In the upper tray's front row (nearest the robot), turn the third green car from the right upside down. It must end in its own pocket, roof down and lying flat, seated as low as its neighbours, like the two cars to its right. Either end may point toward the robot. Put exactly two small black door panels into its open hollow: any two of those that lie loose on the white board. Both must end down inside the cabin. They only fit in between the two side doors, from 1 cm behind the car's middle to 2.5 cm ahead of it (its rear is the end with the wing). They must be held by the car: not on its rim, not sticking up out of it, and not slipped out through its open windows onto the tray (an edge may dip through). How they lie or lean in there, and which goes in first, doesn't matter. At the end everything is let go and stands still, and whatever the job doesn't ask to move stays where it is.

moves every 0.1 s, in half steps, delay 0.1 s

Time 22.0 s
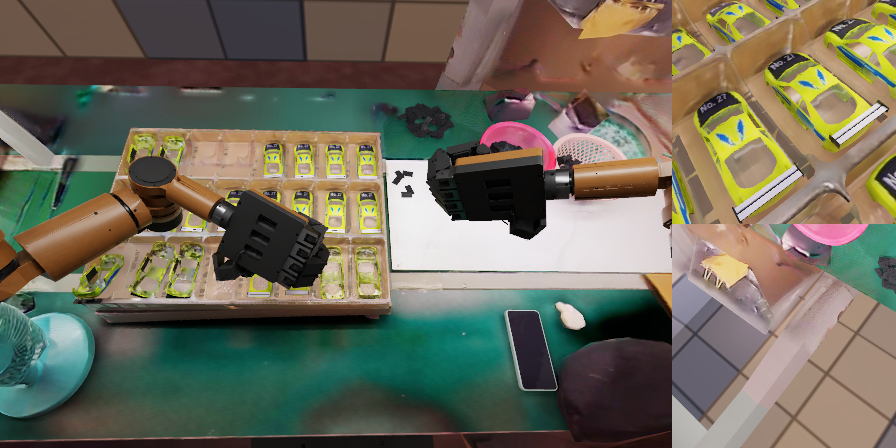C565 R569628338533538586593503464073e672591277 L481661301518592536598480503052e378607276

L498508498
L500508500500498498500
L500508500
L500506498
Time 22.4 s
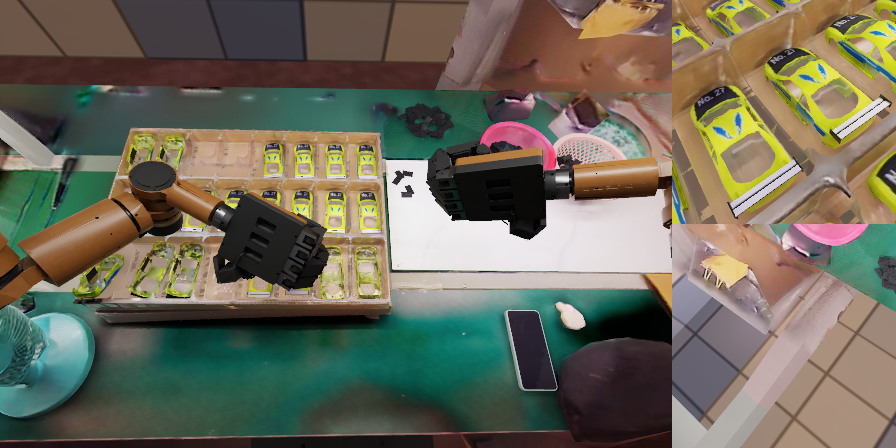C565 R569628338533538586593503464073e672591277 L481662301518591536598479504052e377609275

L500504500
L500504500
L500504500500498500500
L500504500
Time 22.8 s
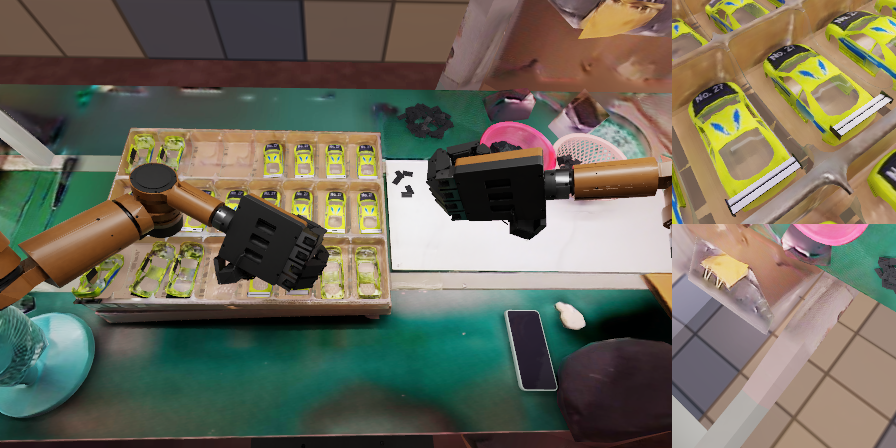C565 R569628338533538586593503464073e672591277 L481663301518591536598479504052e377610275

L498506500
L500506500
L500504500
L500504500
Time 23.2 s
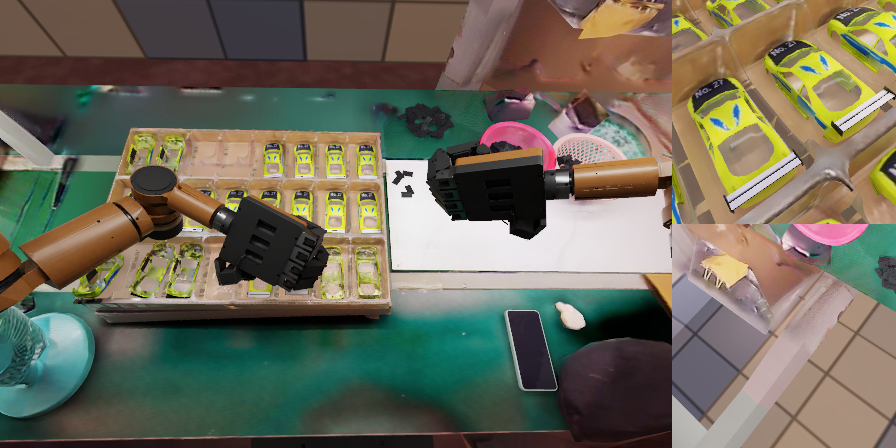C565 R569628338533538586593503464073e672591277 L481664301518591536598479505052e377611274

L500504500
L500504498500498500500
L500504500
hold
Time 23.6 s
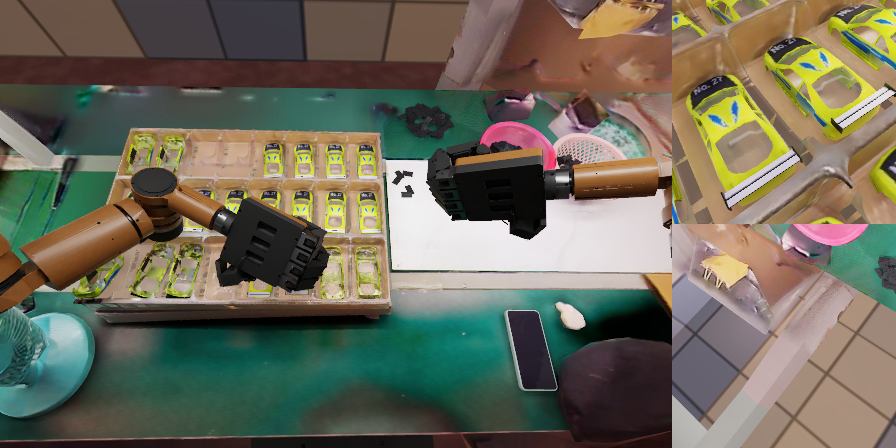C565 R569628338533538586593503464073e672591277 L481665301518591537598479506052e377611274

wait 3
L500502500
L500504500
L500506500
L500506500
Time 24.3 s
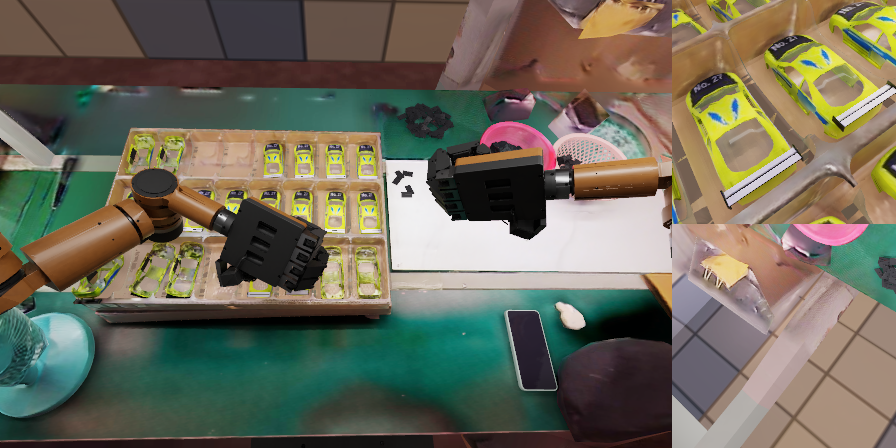C565 R569628338533538586593503464073e672591277 L481666301518591537598479506052e377611274

L500504500
L500504500
L500506498
L500506498
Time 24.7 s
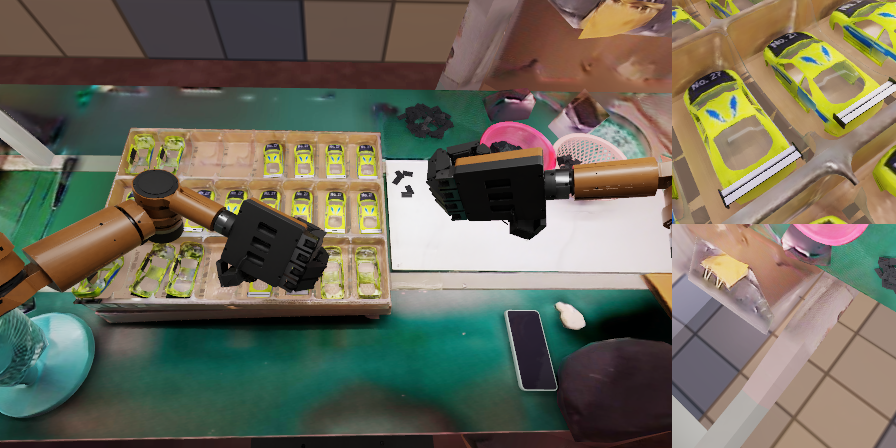C565 R569628338533538586593503464073e672591277 L481667301518591537598479506052e378612274

L500504500
L500504500
L500506500
L500506500
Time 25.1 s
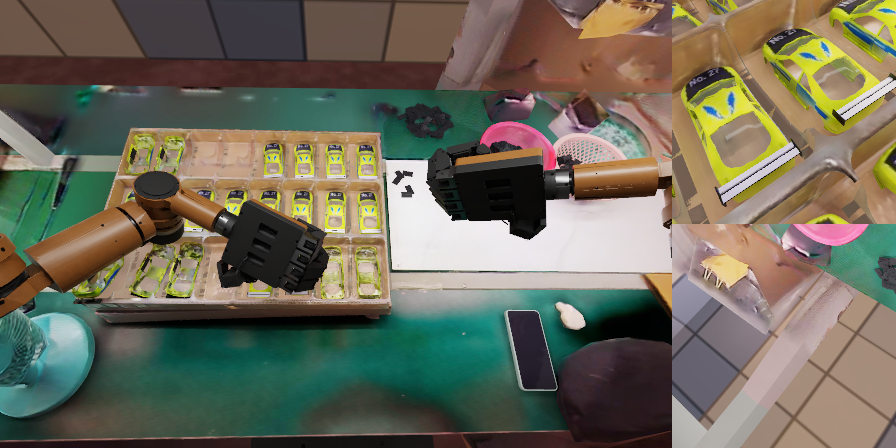C565 R569628338533538586593503464073e672591277 L481668301518591537598479506052e378612273

L500506500
L500504500
L500504500
L500506500
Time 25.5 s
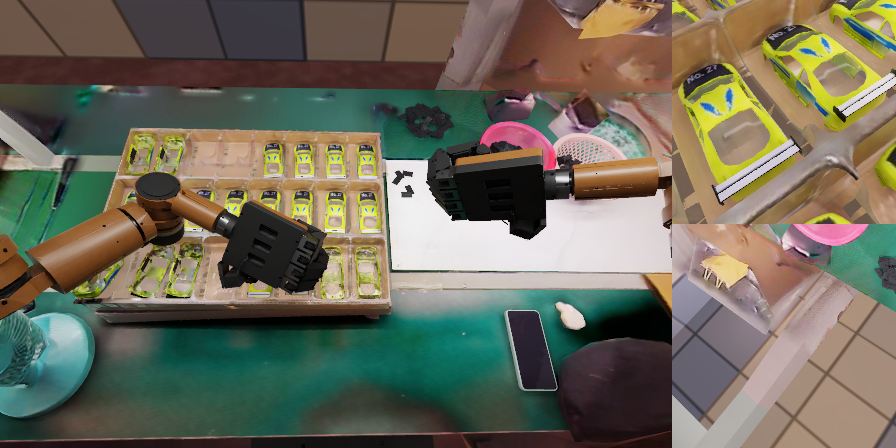C565 R569628338533538586593503464073e672591277 L481668301518591537598479506052e379612273

L500506500
L500506500
L500500500
L500500500
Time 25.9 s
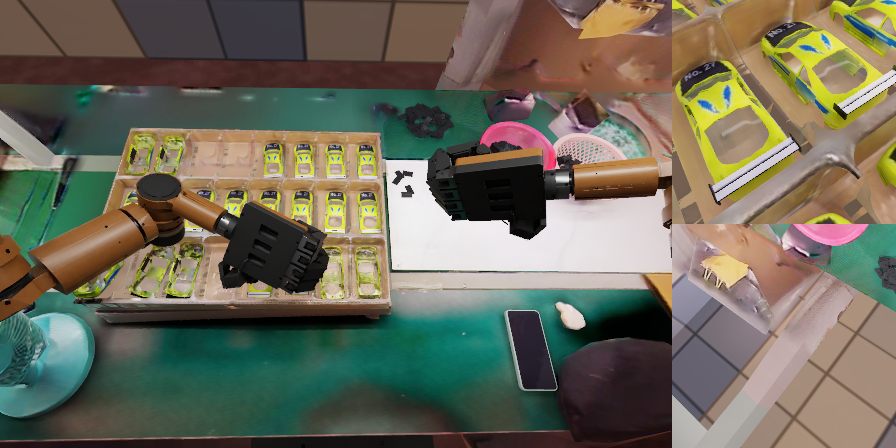C565 R569628338533538586593503464073e672591277 L481669301518591536597478506052e379613273

hold
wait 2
L500500500500500500491
L500500500500500500491
L500500500500500500483
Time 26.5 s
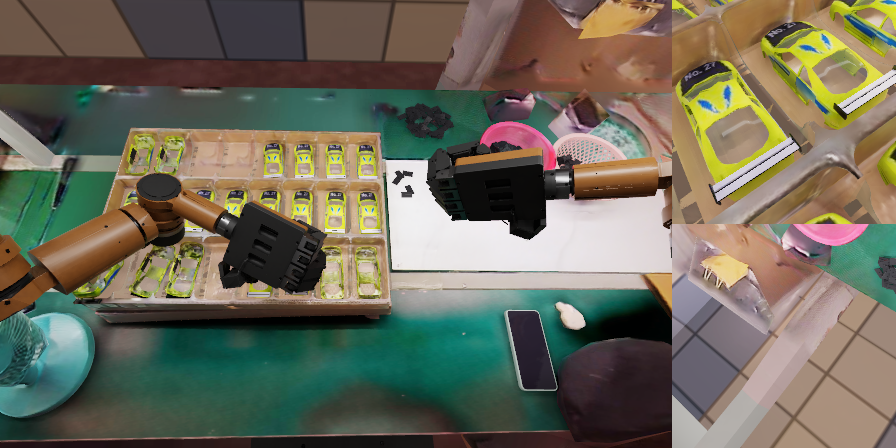C565 R569628338533538586593503464073e672591277 L481669301518591536597479506043e379613273

L500500500500500500485
hold
hold
hold
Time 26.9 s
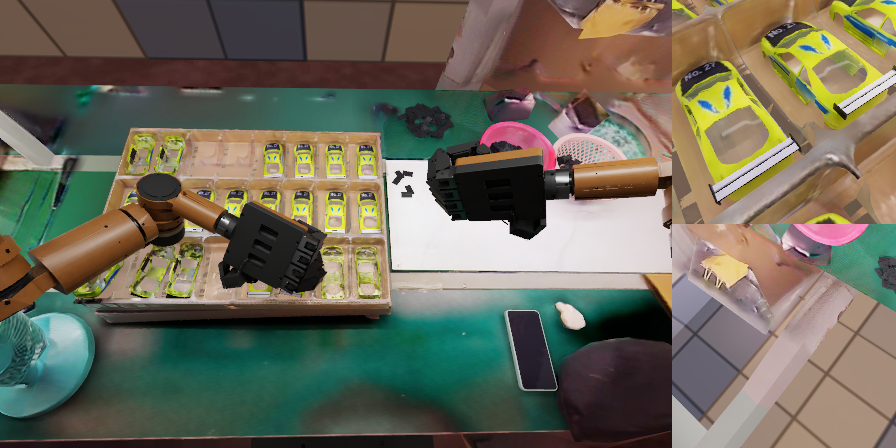C565 R569628338533538586593503464073e672591277 L481669301518591536597479506028e379612273

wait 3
L500494500500502500500
L500486500500504500500
L504468500500506500500
L506452500500506500500
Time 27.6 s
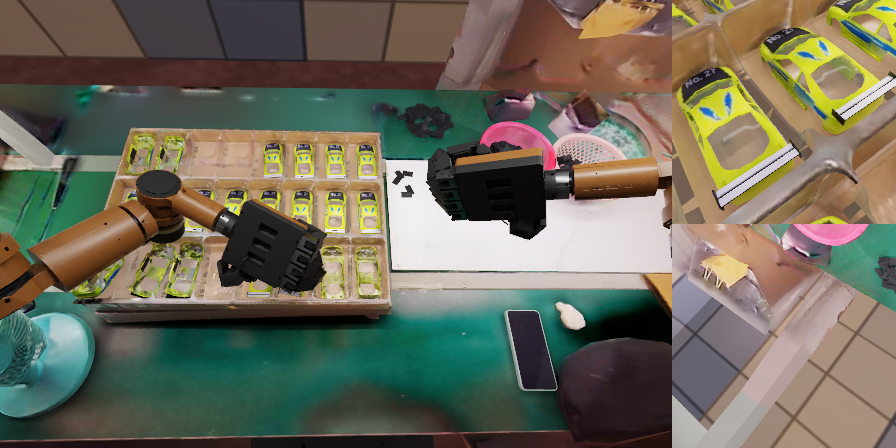C565 R569628338533538586593503464073e672591277 L481667301519591536598479504027e380611274

L516434501500508500500
L524424501502510500500
L516454501
L504486502
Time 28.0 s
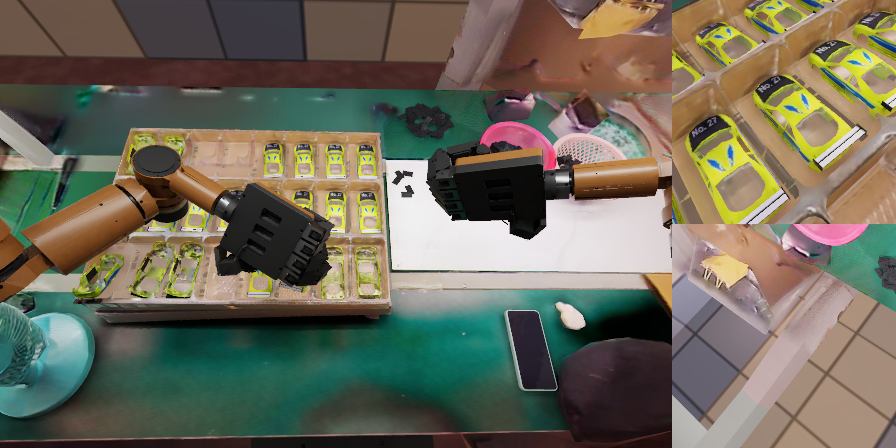C565 R569628338533538586593503464073e672591277 L484654301520591535598479498027e382605278

hold
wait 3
L502498500502500498500e498502500
L508494506508500495500e496500500
L515488513519502491500e494496502
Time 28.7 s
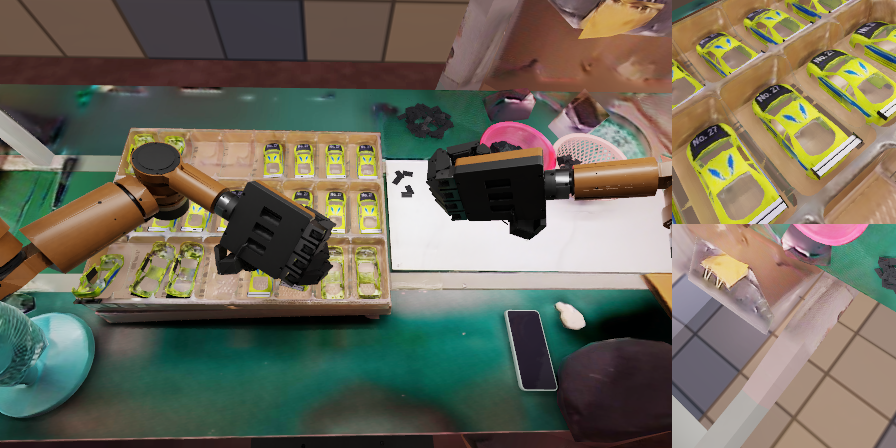C565 R569628338533538586593503464073e672591277 L485653301522590537597478497027e382605278

L523480515529506486500e492494503
L527470518535508482500e490492503
L531462518539508480500e486492503
L533454516546508477500e484490503
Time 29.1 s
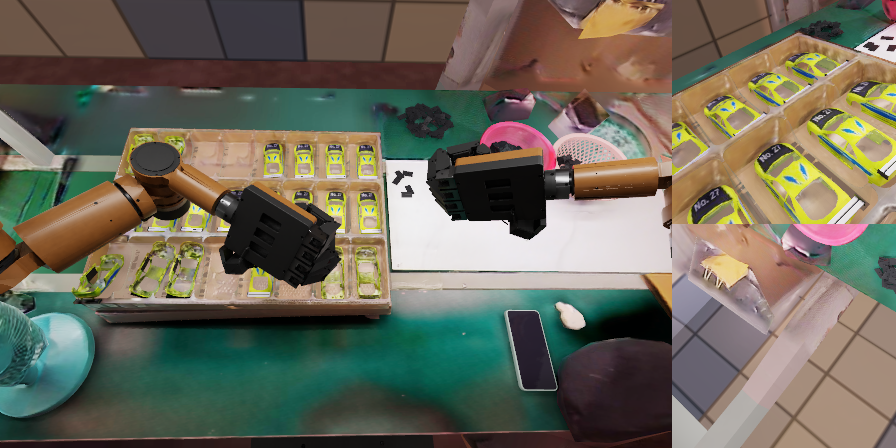C565 R569628338533538586593503464073e672591277 L490648305534576555594468487027e380603279

L535446510548510475500e480490503
L534440502550510475500e482488503
L532436496550510475500e482488503
L529434488548512475500e484488503
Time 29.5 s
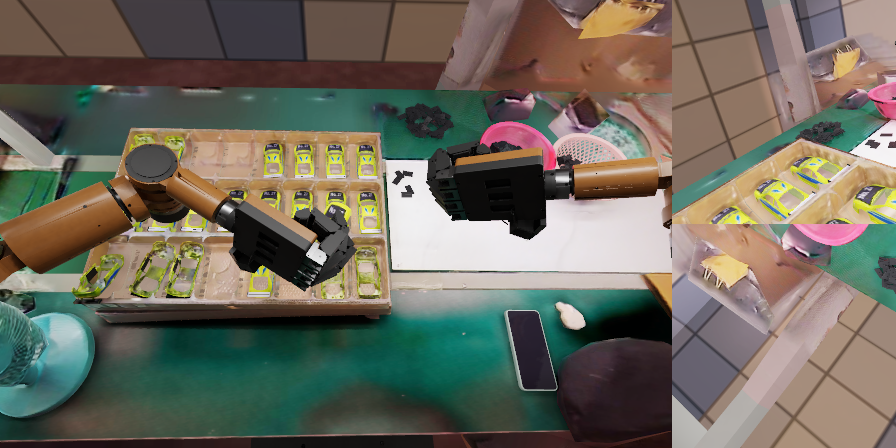C565 R569628338533538586593503464073e672591277 L498635307550543575585460466027e376601279

L527434482546512475500e486488503
L521436477542510477500e486488503
L516442475537510478500e486490501
L512448475533510482500e488492501
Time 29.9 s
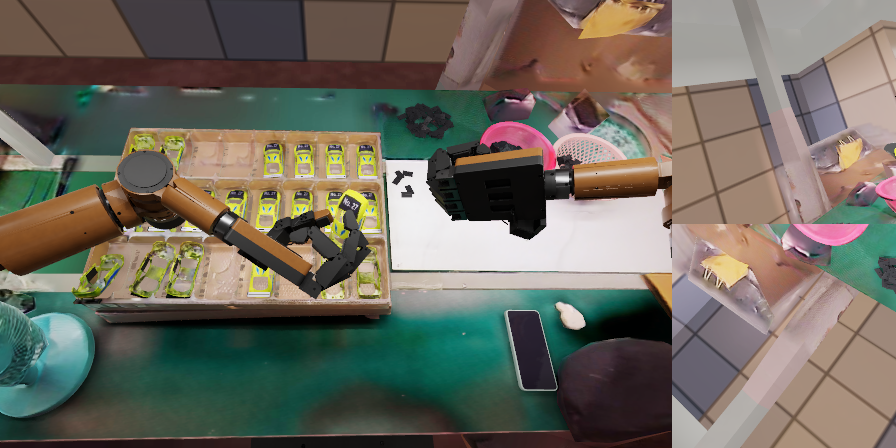C565 R569628338533538586593503464073e672591277 L503621303561505579574460445027e373599280

L509458477525506486500e490492501
L505468480519504487500e492494501
L501484486510504493500e494498500
L500494496e498500500
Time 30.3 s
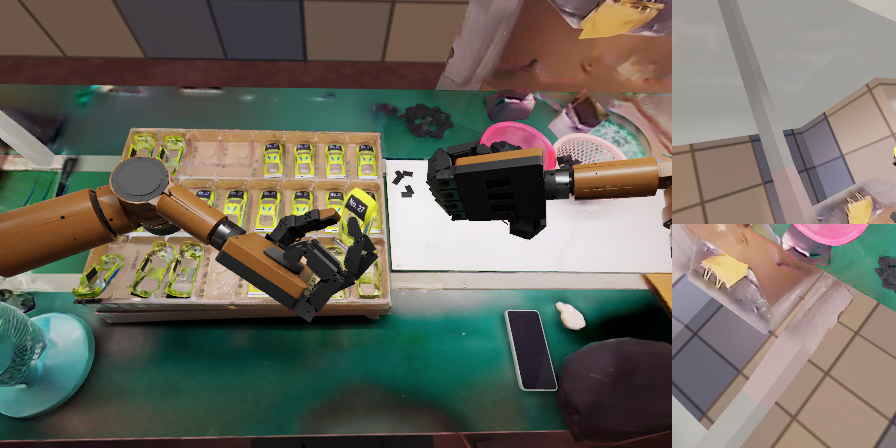C565 R569628338533538586593503464073e672591277 L505613299565485575567463435027e371597280

hold
hold
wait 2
R494502498498500502500e496504502
R481510489488502507500e488512503
